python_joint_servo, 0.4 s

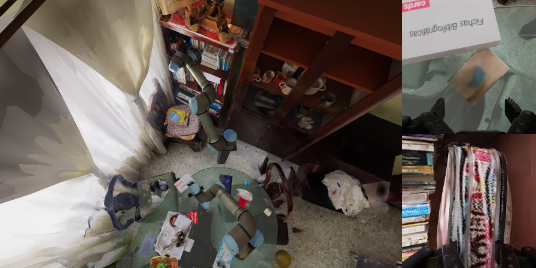R joints 29 -47 46 -210 -145 -290, 198 -1157 655, -58 -76 29, 11 29 95, 46. L joints 36 -70 109 -129 -90 191, 378 -10 63, -1 1 -100, -95 -31 0, 82. Camera 366 152 2058, -6 -32 -94, -98 19 0
right.servo_j([0.513, -0.813, 0.800, -3.660, -2.526, -5.056])
right.gripper.move(0.046)
left.servo_j([0.637, -1.217, 1.898, -2.248, -1.568, 3.329])
left.gripper.move(0.082)

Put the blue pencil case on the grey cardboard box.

right.servo_j([0.483, -0.804, 0.766, -3.574, -2.511, -4.998])
right.gripper.move(0.007)
left.servo_j([0.604, -1.269, 1.974, -2.279, -1.564, 3.401])
left.gripper.move(0.075)
